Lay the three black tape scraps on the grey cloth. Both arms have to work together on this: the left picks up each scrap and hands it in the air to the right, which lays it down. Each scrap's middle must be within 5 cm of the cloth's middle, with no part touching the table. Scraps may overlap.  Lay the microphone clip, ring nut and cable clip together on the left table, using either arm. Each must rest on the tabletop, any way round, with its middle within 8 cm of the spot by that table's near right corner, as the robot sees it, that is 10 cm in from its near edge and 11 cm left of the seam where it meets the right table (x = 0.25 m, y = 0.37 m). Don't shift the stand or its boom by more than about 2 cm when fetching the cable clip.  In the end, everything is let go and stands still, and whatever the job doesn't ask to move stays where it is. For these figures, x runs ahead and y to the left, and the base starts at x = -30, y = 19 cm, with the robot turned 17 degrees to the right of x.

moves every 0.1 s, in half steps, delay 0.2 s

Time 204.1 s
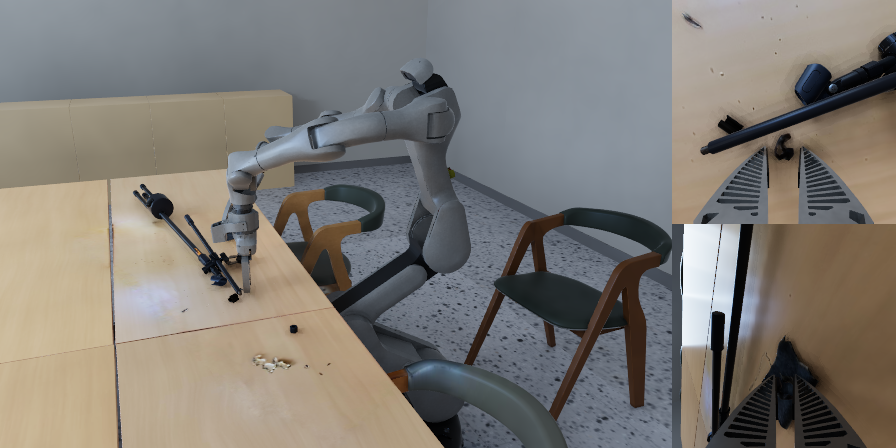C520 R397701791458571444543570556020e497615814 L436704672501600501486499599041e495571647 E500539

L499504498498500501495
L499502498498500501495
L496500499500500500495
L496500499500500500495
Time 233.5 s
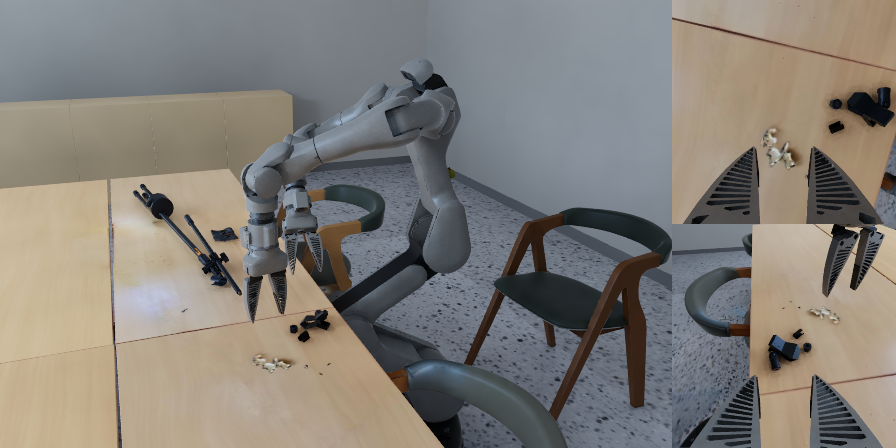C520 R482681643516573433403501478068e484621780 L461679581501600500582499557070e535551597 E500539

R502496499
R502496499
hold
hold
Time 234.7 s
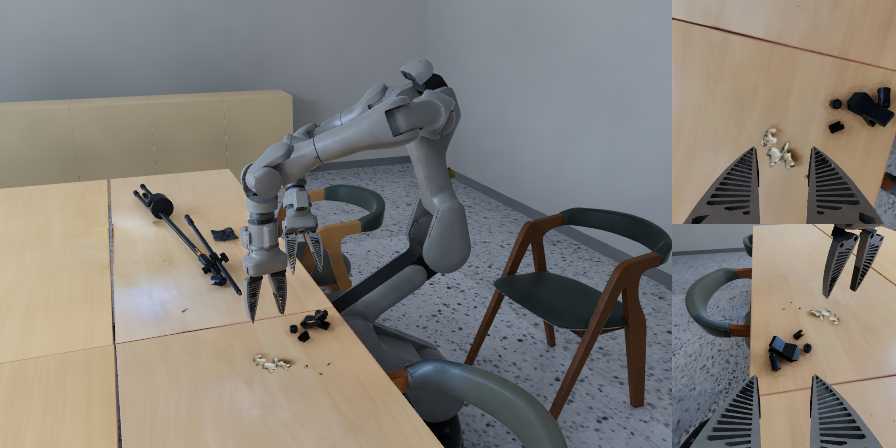C520 R482680643516572433403501477068e484621780 L461679581501600500582499557070e535551597 E500539

done
